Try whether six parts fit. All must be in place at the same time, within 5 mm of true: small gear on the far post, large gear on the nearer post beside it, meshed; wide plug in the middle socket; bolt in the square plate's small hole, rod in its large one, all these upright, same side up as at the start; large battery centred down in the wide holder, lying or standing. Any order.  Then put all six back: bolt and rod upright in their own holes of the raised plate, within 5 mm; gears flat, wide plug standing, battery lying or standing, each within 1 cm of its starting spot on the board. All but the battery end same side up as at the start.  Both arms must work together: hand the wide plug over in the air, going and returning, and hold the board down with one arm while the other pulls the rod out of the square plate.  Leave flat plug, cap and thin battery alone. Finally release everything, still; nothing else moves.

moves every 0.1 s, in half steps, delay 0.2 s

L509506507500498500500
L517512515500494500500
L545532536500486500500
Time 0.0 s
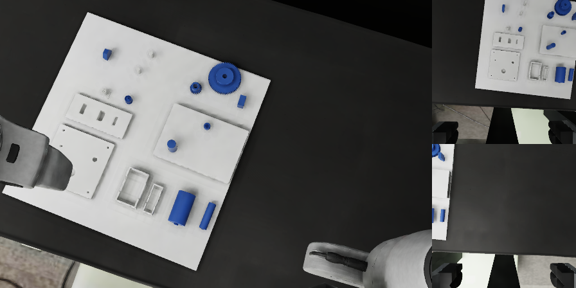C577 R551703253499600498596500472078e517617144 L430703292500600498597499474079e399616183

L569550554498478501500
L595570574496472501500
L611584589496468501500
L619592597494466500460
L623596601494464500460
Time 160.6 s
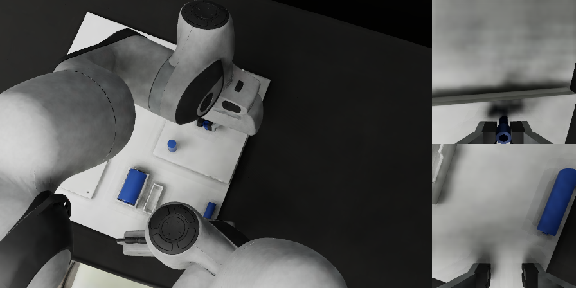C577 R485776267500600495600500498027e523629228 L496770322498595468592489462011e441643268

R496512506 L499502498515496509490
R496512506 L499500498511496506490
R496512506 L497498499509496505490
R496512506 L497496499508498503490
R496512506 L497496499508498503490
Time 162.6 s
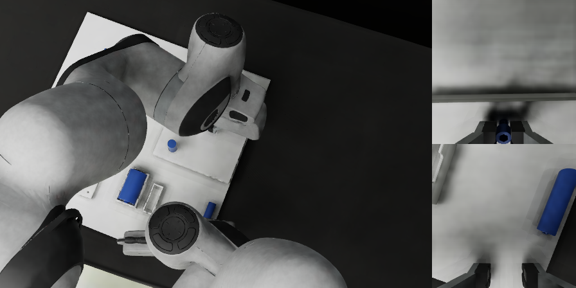C577 R485776267500600495600500498027e523629228 L496771322491597477593499462011e444642266

R496512506 L499502498501500502517
R496512506
R496512506 L504500500
R496512506 L506500500
R496512506 L504500500
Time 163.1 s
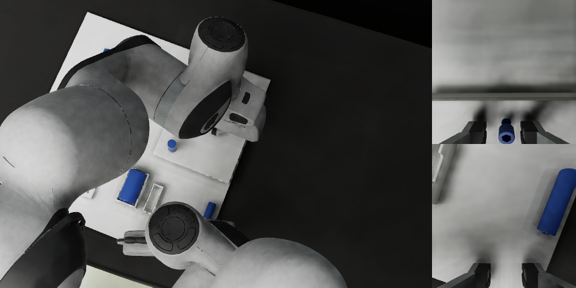C577 R485776267500600495600500498027e523629228 L495772322490597477593501462029e444642265

R496512506 L504500500
R496512506 L503486501
R496512506 L503474501
R496512506 L489452504
R496512506 L475434503494500502500
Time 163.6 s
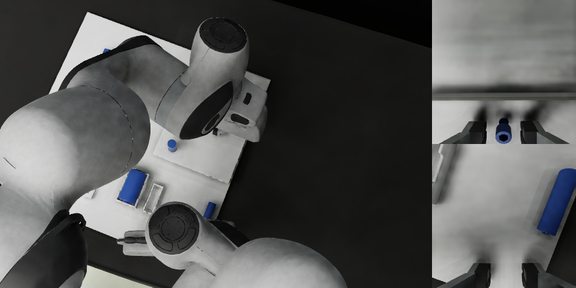C577 R485776267500600495600500498027e523629228 L496771322490597478593501462029e444641264

R496512506 L427444506485500506500
R496512506 L386458511478500509500
R496512506 L354476518473502509500
R496512506 L338488520469502508500
R496512506 L338492520468504506500
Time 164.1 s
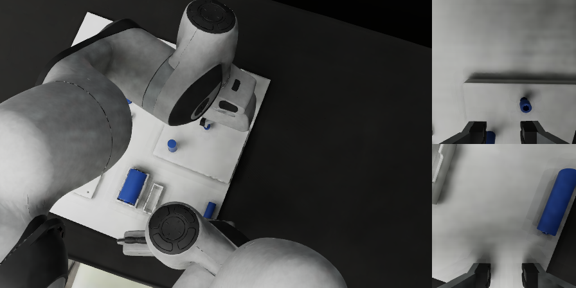C577 R485776267500600495600500498027e523629228 L484762325486595473593503464029e439637263

R496512506 L345490517468504506500
R496512506 L358490516470504506500
R496512506 L367488517470506506500
R496512506 L410506513477506503500
R496512506 L449526512483506500500
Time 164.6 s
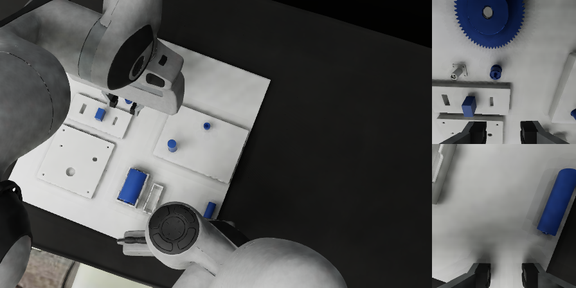C577 R485776267500600495600500498027e523629228 L453761329481588457594504465029e431637267

R496512506 L483536507488506498500
R496512506 L501538504490506497500
R496512506 L507530506492506497500
R496512506 L508520510494506496500
R496512506 L509514511494506496500
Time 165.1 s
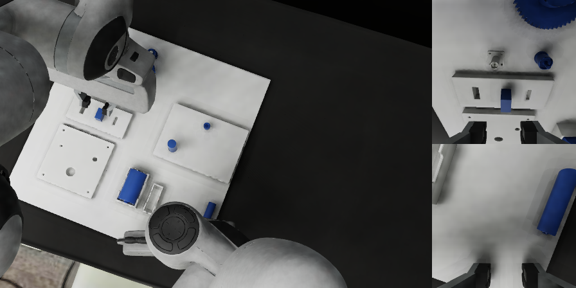C577 R485776267500600495600500498027e523629228 L446764329479586453594503465029e428638270

R496512506 L507510512494506496500
R496512506 L507510512494506496500
R496512506 L506510509494504496500
R496512506 L504508505495502498500
R496512506 L503504501
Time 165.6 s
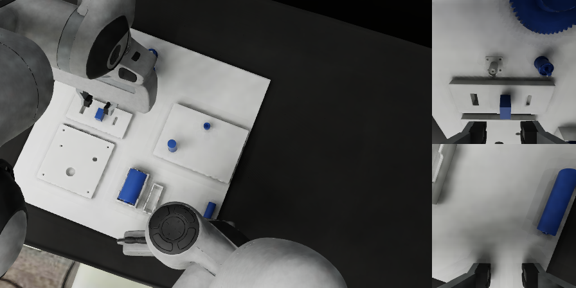C577 R485776267500600495600500498027e523629228 L446765330479585453593502463029e429639271

R496512506
R496512506
R496512506 L497496499
R496512506 L499496498
R496512506 L501496497
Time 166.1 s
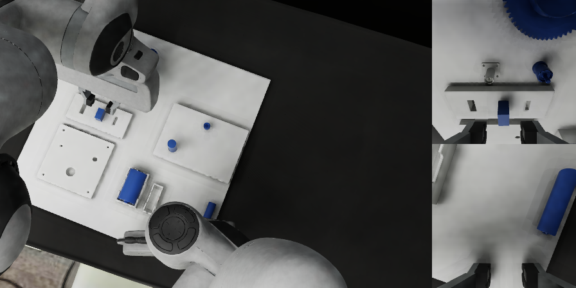C577 R485776267500600495600500498027e523629228 L447766331479585451593501462029e429641272

R496512506 L501496497
R496512506 L501496497
R496512506 L501496497
R496512506 L501496497
R496512506 L501506497
R496512506 L501514497
R496512506 L501526497
R496512506 L500536496
R496512506 L499538498
R496512506 L501536502
R496512506 L501528504
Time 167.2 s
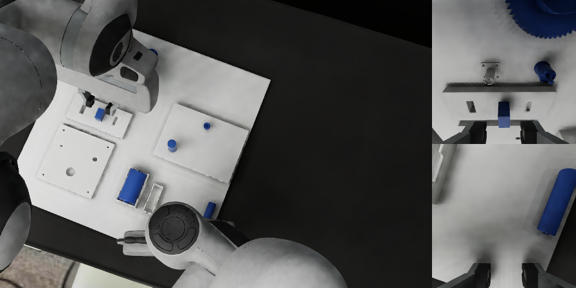C577 R485776267500600495600500498027e523629228 L447768330479584450593501462029e429642273

R496512506 L503522507
R496512506 L503516507
R496512506 L503516507
R496512506 L503514507
R496512506 L503514507
R496512506 L502514506
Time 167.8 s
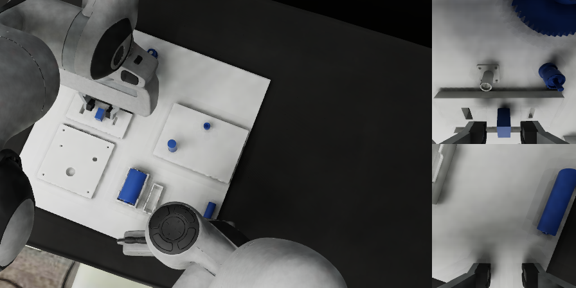C577 R485776267500600495600500498027e523629228 L447770329479584450593501462029e429643274

R496512506 L501510504
R496512506 L501506502
R496512506
R496512506
R496512506
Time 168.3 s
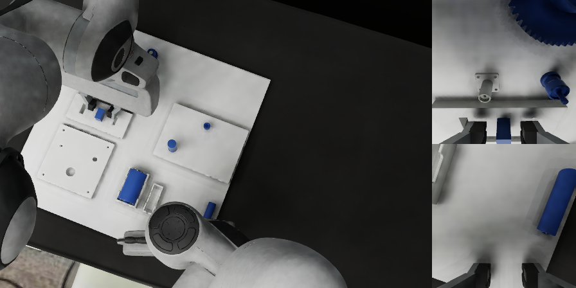C577 R485776267500600495600500498027e523629228 L447772330479585451593501462029e430644274

R496512506
R496512506
R496512506
R496512506
R496506506 L500500500500498500475
R495500504 L500500500500498500475
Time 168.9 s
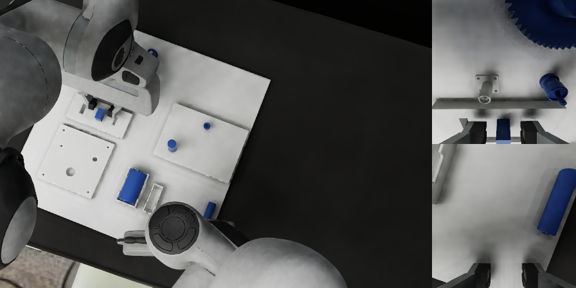C577 R485776267500600495600500498027e524629228 L447772330480585451593501462029e430644274

R495486504 L500500500500498500490
R495472504 L500500500500498500495
R497436508 L500500500500500500495
R500402506500500500500 L500500500500500500495
R501392534512488502500 L500492500
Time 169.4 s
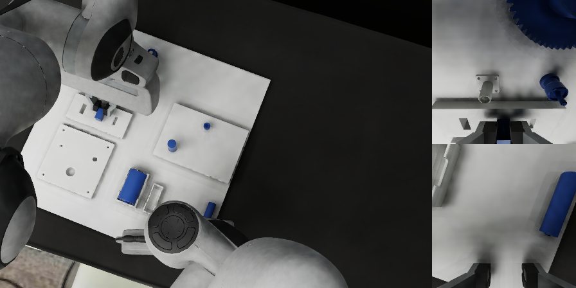C577 R484775268499600496600501496027e524628227 L447772330480585451593500463011e430644274

R499398556521476504500 L500484500
R498422574530468505500 L500466500
R488442589535464507500 L499450498
R479458603538460508500 L506432504503486501490
R478466612540460508500 L512418508504472500490
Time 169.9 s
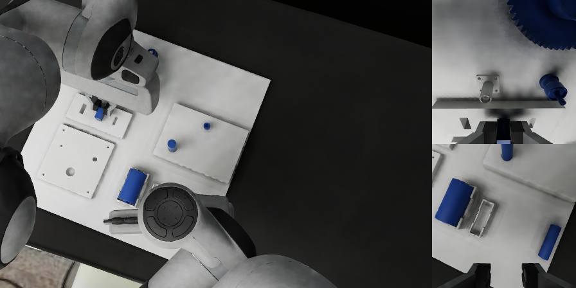C577 R480758281492599510599507507027e526623219 L447771330480585451593500463011e429643274

R472472617541460505500 L521426515506452500490
R466476619543460504500 L525438518506438500490
R462482621540462503500 L528454521503428501490
R460484624539468501500 L530464520500424500490
R454494622530476501500 L531468522496424500490
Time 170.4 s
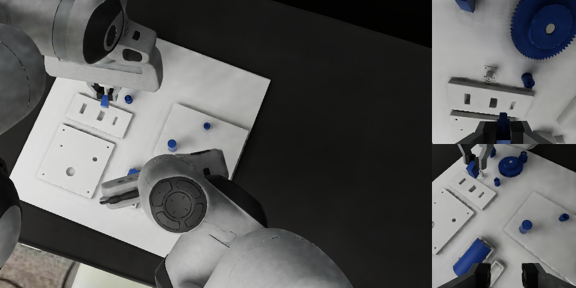C577 R475751302483592534594505534027e522626223 L452760335496587451600500492011e427639271

R451502619522484500500 L533468523494424500490
R455508598513492499500 L537470500492436501490
R465510579506494500500 L542474476492448501490
R480508551 L537480459494468502490
R489504532 L531486449496482501490
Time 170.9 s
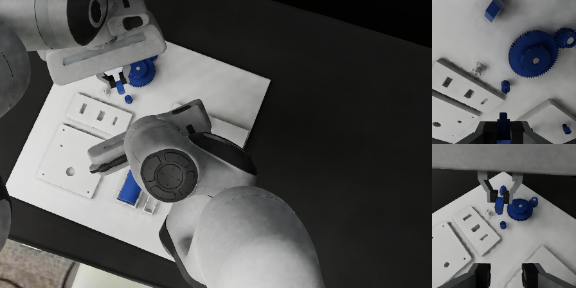C577 R468751319478587544590501543027e515632231 L458757339518586452594499534011e425638271

R499498520 L519488456499492503490
R503494514 L510490466
R504492511 L503490475
R504492509 L501490480
R503492507 L500490483
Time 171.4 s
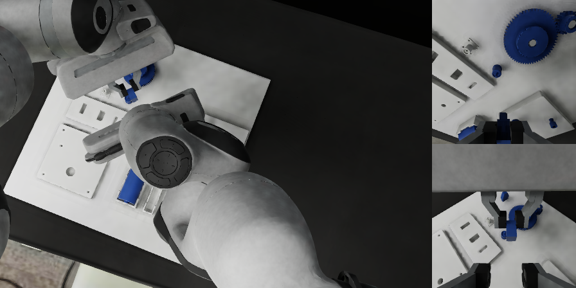C577 R466752323477587545590501544027e516636235 L463756335523584451590501544011e425637269

R501494504 L500490483
L500490485
L502492488
L501496493
hold
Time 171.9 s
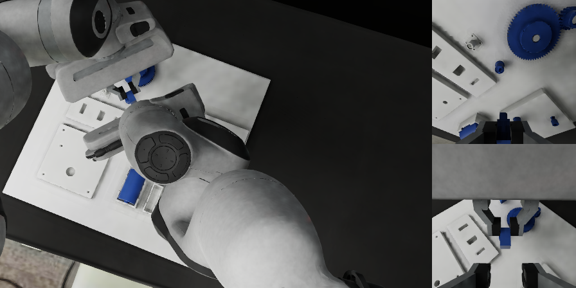C577 R466752325478587545589500545027e517636235 L463754333523585452590501544011e425635268

hold
L501504502
L501504504
L501502504
L501502504
L501502504
L501502504
L501502504
L501502504
R497506503 L501502504
R493512509 L501502504
R488520518500502500500 L501502504
R483528526 L501502504
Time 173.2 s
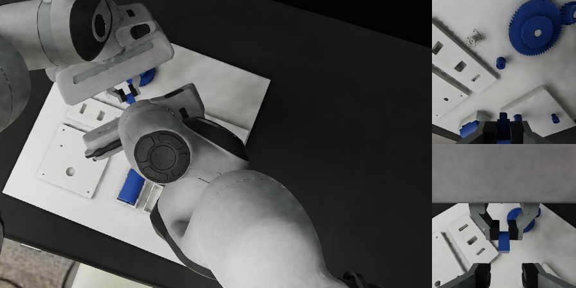C577 R466751325478587545590500545027e517636235 L463754332523585452590501544011e425634267

R482528529 L501502504
R484530530 L501502504
R490526528 L501502502
R493520525
R494516522
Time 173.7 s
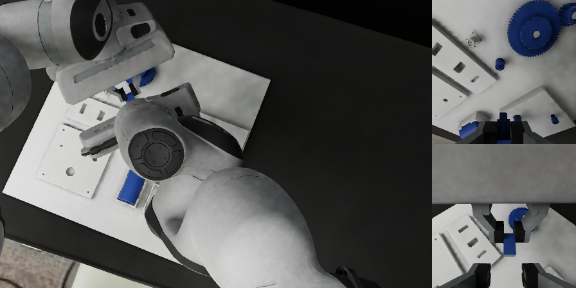C577 R464753326479587544590500544027e516637236 L463754332523585453590501544011e425634267

R495514519
R495514519
R494514517
R493514516
R494510511
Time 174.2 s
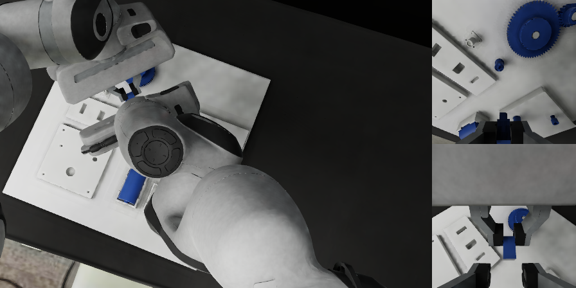C577 R464754327479587544590500544027e515639237 L463755333523585453590501544011e425635268

R496506506
hold
hold
R501496497
R501496497
